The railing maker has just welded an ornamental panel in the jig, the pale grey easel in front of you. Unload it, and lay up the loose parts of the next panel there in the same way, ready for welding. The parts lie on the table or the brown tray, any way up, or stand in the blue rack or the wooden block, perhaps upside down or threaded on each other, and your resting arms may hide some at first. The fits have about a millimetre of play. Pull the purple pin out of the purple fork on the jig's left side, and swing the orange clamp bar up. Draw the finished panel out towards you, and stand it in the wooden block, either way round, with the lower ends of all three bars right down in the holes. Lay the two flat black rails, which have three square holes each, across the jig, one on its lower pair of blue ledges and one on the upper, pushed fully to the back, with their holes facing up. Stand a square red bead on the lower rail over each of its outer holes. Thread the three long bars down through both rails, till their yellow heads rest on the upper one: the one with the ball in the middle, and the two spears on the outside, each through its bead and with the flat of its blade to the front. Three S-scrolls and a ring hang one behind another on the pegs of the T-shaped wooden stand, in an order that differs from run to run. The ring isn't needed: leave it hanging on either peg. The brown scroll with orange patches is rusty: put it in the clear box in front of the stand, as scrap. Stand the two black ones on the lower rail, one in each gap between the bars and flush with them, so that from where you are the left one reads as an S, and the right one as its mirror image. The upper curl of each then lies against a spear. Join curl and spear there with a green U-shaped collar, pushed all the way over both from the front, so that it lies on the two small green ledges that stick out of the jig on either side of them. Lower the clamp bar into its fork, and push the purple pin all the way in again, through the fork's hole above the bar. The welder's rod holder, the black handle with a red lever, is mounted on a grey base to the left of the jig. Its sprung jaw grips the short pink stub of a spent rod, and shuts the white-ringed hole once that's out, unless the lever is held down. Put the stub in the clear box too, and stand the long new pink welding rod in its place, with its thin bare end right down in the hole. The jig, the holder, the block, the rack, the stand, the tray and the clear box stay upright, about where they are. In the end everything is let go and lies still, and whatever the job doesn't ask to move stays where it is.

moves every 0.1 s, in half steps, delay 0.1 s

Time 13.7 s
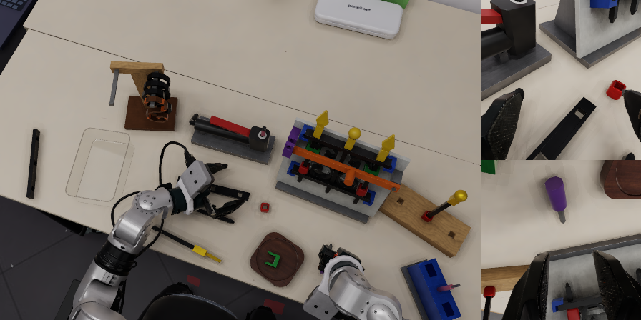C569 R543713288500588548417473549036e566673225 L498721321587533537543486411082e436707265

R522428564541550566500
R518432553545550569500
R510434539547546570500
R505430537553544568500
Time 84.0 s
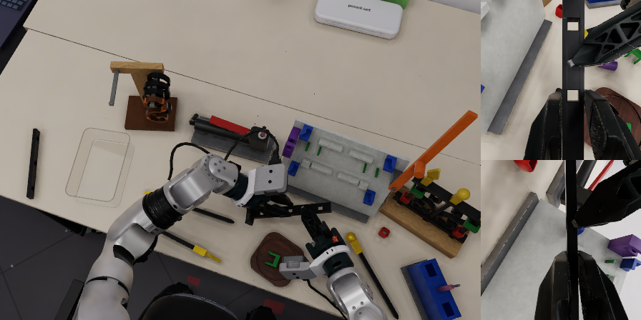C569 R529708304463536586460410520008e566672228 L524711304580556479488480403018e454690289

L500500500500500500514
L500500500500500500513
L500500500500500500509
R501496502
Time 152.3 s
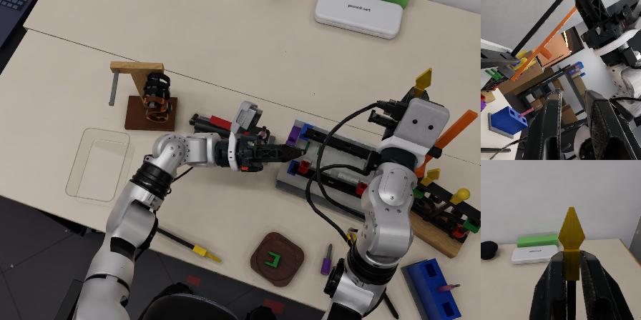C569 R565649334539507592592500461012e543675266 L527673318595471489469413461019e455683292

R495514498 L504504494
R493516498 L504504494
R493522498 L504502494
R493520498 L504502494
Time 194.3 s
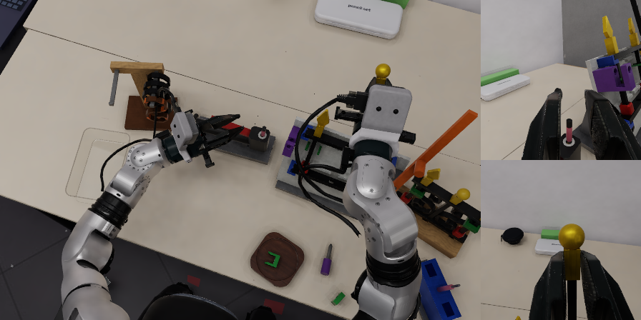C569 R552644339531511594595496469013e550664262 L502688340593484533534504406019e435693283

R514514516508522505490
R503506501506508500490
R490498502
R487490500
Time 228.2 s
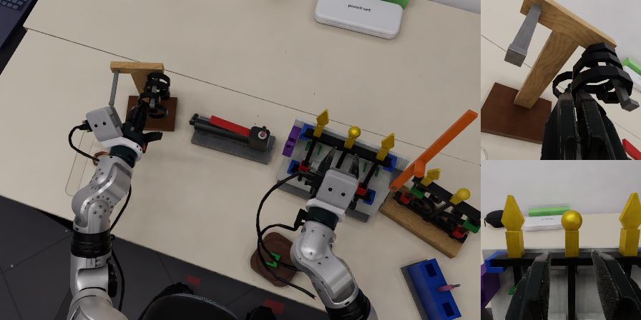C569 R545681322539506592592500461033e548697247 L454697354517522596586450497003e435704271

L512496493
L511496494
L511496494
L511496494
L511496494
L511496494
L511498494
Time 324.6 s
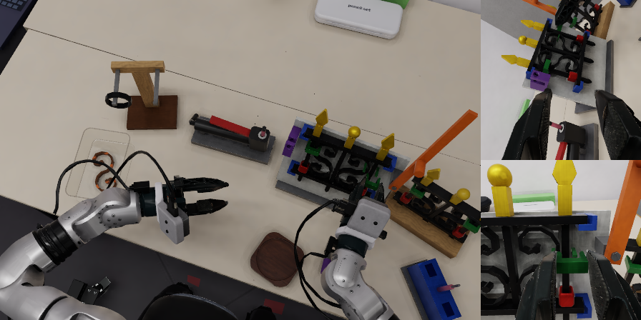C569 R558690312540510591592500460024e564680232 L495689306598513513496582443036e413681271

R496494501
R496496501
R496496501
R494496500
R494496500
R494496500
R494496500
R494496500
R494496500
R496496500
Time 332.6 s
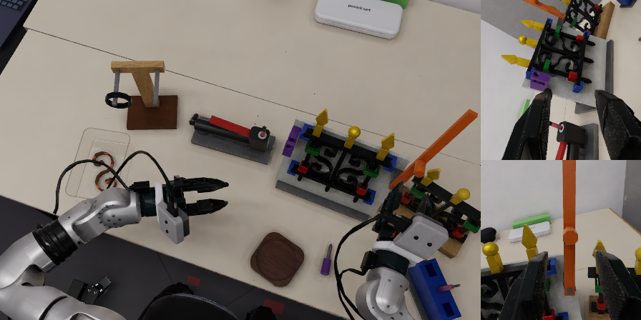C569 R567671303542507591589517458039e566665219 L495689306598513513496582443036e413681271

R504504500
R504504499
R504502499
R504502499
R504502499
R504502499
R510504515
R516504530
R519506540497500499494
R523510538494502496494
R521510533494502496491
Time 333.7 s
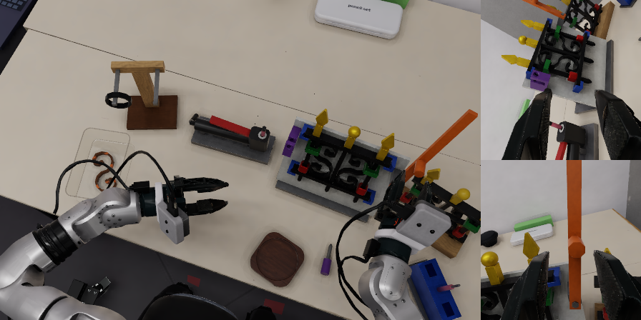C569 R569671309541507591589518458034e567668223 L495689306598513513496582443036e413681271

R519510529495502498493
R513508517497500499485
R507504508499500498488
R503500501499500498493
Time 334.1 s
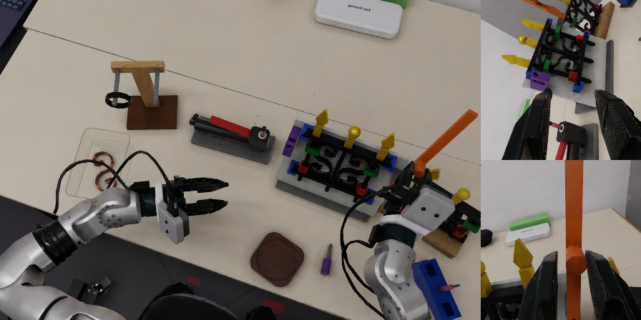C569 R572672313542509590589517457017e567670227 L495689306598513513496582443036e413681271

hold
hold
hold
hold
R487498505495494487500
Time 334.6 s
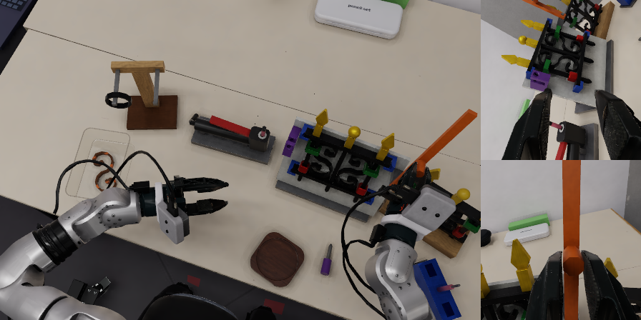C569 R572672313542509590589516457016e567670227 L495689306598513513496582443036e413681271

R474498510490490474500
R466500513486486462500
R464500511485486461500
R464506511485486461500
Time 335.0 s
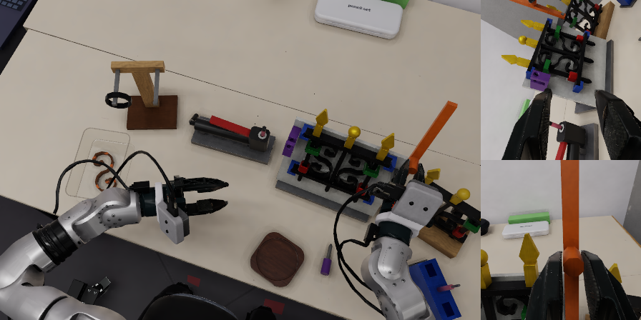C569 R568672314538508592593497462016e567669229 L495689306598513513496582443036e413681271

R462508512486484462500
R464512511484484463500
R463514509484484463500
R465516509484486463500
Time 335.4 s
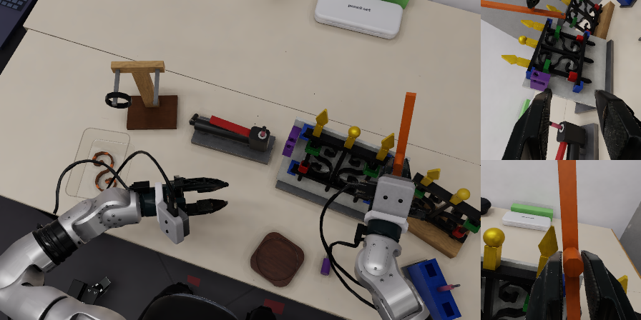C569 R562673316532508595592473472016e567668231 L495689306598513513496582443036e413681271

R464518507484486463500
R468522505484486461500
R470524505484484461500
R469526503484484463500e499508513
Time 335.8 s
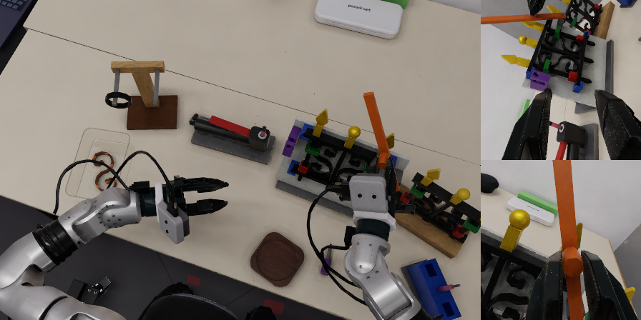C569 R557676317525511596585451483016e566667233 L495689306598513513496582443036e413681271

R471528502484486463500e497510514
R473526502484486463500
R478526499485486461500
R476530498484486461500
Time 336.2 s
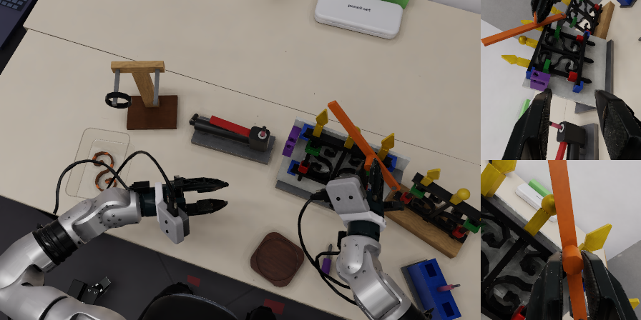C569 R553680317520515597573432495016e566668235 L495689306598513513496582443036e413681271

R478532498484486461500
R480532497484484463500
R481534494486484462500
R486524497491490476500
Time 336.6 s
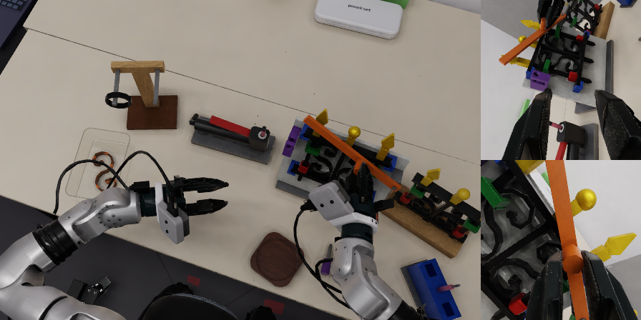C569 R550685317515520597557418508016e566667237 L495689306598513513496582443036e413681271

R490520495492492477500
R490520495492492477500
R492518496492492479500
R492516496493492481500
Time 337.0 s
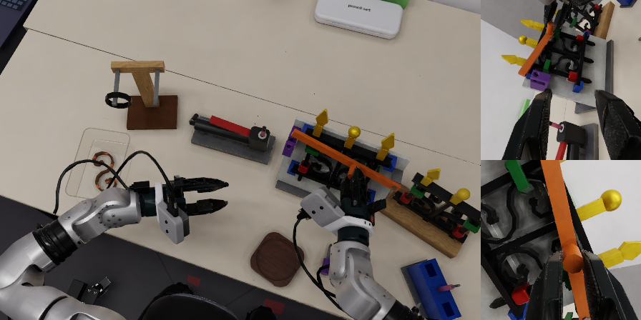C569 R549688316514523596545412514016e565666237 L495689306598513513496582443036e413681271

R492518496491492482500
R495512498494494485500
R494514496494492485500
R494516496494492485500
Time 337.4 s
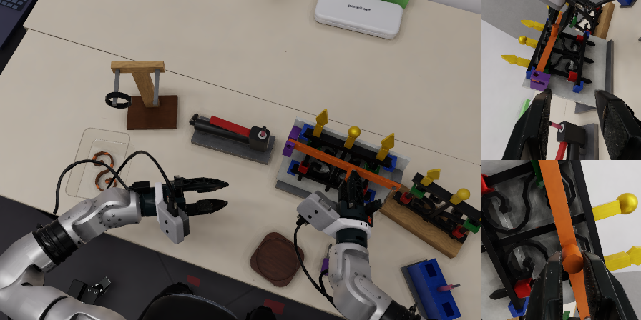C569 R548691315512526596536409520016e565666238 L495689306598513513496582443036e413681271

R495510498496494489500
R495506498498496494500
R495506498
R495506498
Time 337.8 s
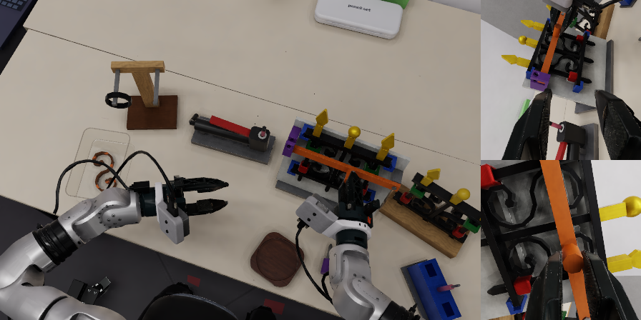C569 R548691315512526596532407521016e565666238 L495689306598513513496582443036e413681271

R496506500
R495506498
R495506498
R495506498
R495506498
R495506498
R496506500
R496506500
R496506500
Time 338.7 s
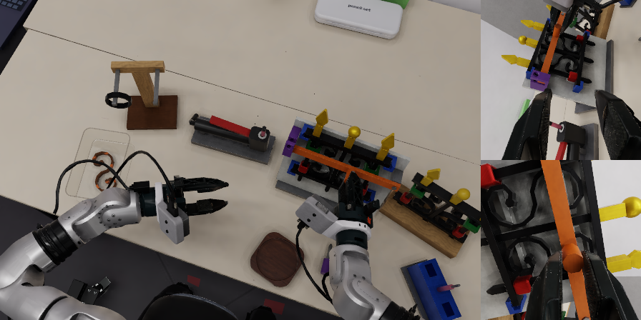C569 R548691315512525596531407521016e565666238 L495689306598513513496582443036e413681271

R496506500
R496506500
R496506500
R496506500
R496506500
R496506500
R496504500
R496504500
R496504500498500501517
R496504500498500501517
R498494477500500500510
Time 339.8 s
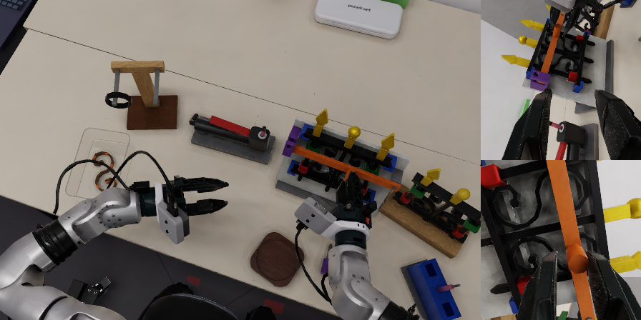C569 R547692315510528596531408523032e566665237 L495689306598513513496582443036e413681271

R504484454502504499500
R494488449497492497500
R480496458493478492500
R476510469486460480500
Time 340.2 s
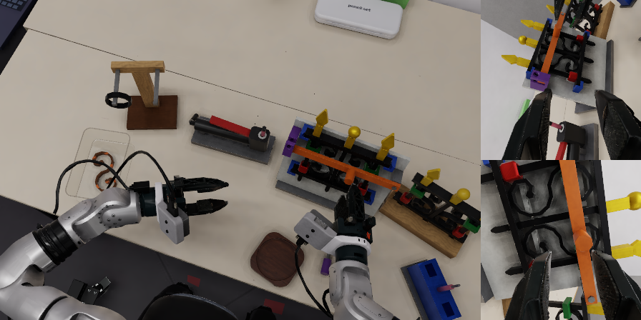C569 R547692306507532595529408528034e566662231 L495689306598513513496582443036e413681271

R471520474481448471500
R477536479475442456500
R487548481472438447500
R489554483466438442500
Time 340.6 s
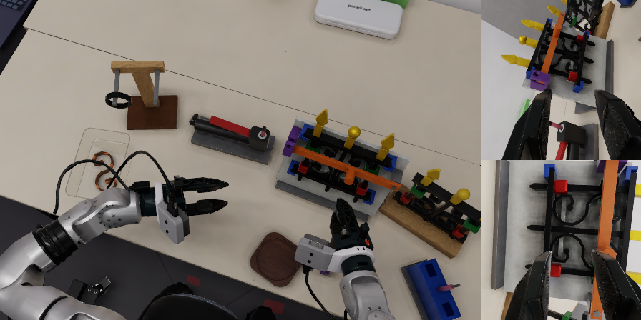C569 R541699302484547587496412547034e566658225 L495689306598513513496582443036e413681271

R489552483462438444500
R487548466457440448500
R488544451453442449500
R498546437457448441500
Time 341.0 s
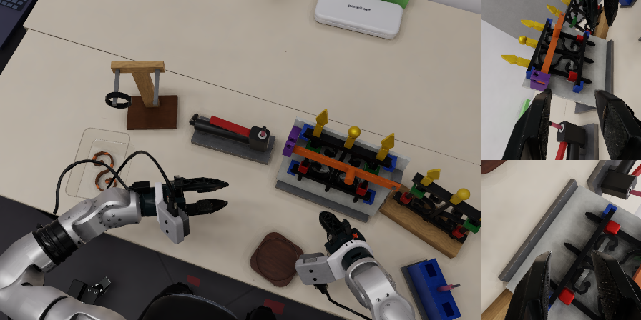C569 R538708295474574562449435557034e566657226 L495689306598513513496582443036e413681271

R505548432462450437500
R514548435471456434500
R513546438476458434500
R516542445481462437500
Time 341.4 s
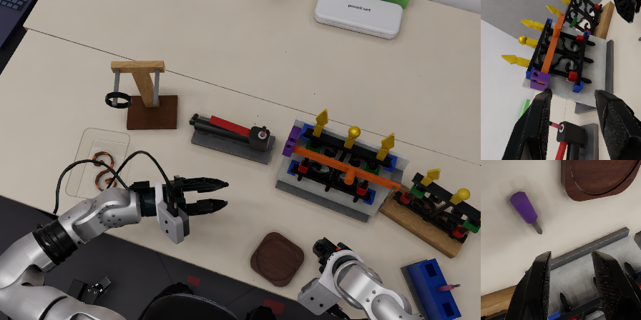C569 R539717283493592538415474546034e566658230 L495689306598513513496582443036e413681271

R516538451487466441500
R512524474493480464500
R507510489498494484500
R506502498
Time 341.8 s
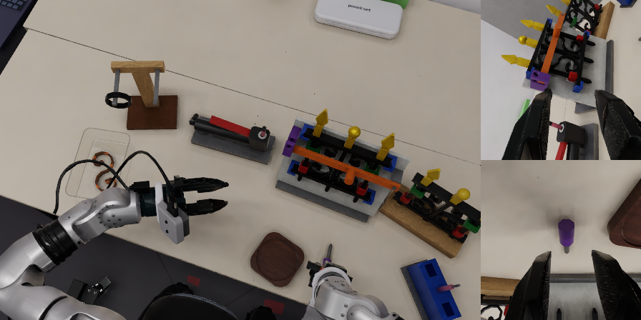C569 R541721277511594533406500533034e566659233 L495689306598513513496582443036e413681271

hold
hold
hold
R502516506501500502500
R504528511
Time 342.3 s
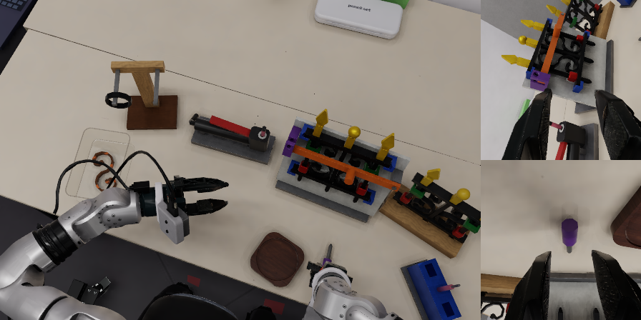C569 R541722277512594533406501533034e566660233 L495689306598513513496582443036e413681271

R505526513
R507522512
R504520511501498502500
R503520509
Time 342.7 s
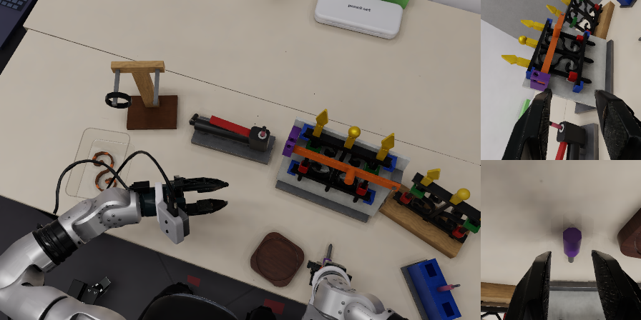C569 R542727279512594533405500532034e566662235 L495689306598513513496582443036e413681271

R503516509
R502512506
R503512508
R503514508
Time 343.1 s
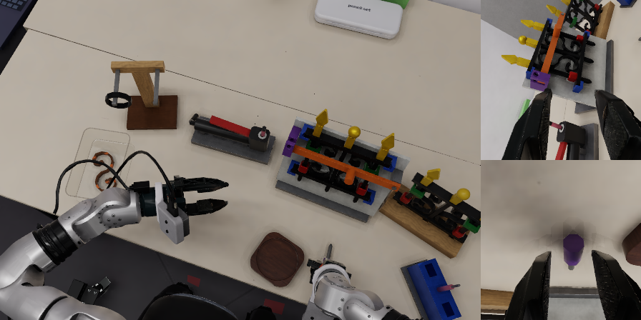C569 R542729280511594533405500532034e566664236 L495689306598513513496582443036e413681271

R501514508
R502508506
R501502504
R501500502502500499473
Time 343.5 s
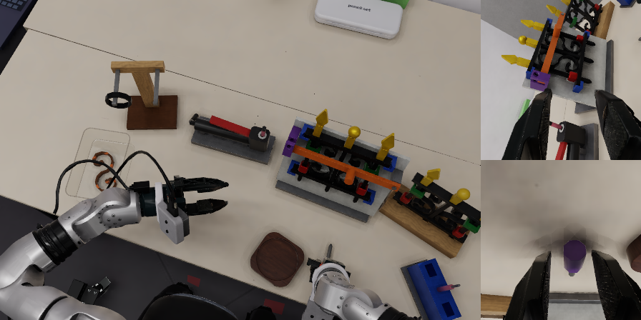C569 R542731280511594533405500532034e566665237 L495689306598513513496582443036e413681271

R501500502502500499473
R498500501500500500486
R498500501501500502492
R498500501501500502492
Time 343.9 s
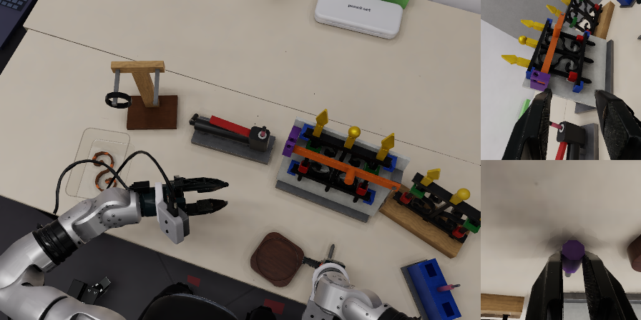C569 R542731281511594533405500531016e566664236 L495689306598513513496582443036e413681270

R498500501501500502492
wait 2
R500478500 L502518495499494498500
R500458500 L507538489500486496500
R485446516500500511490 L510554486502480493500
R471446532501500519490 L510556486505478492500
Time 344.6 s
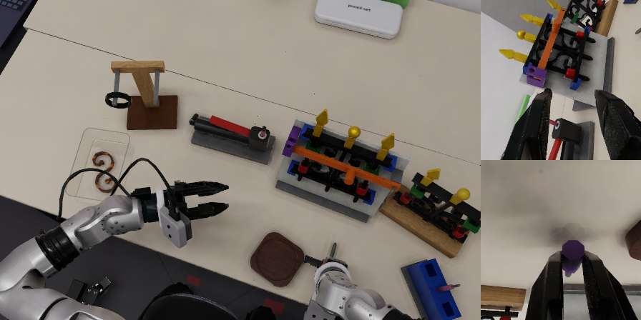C569 R542725281510593534405499531016e565662237 L496694305597510520503582443036e413684268

R460444553498504530490 L508554488507478491500
R450440567500508540490 L508550488508480493500
R440422575501514549490 L505530492505488496500
R435406577505518554490 L500516496
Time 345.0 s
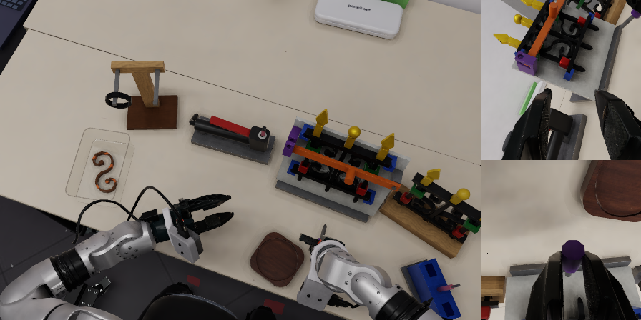C569 R535716291494594533408482534016e564658241 L497702304595504532515583447036e415691263

R426390572508520555490 L499506496
R420382566510520556490 L500506494
R421382563508520557490 L500506494
R426388564508520555490 L502504493
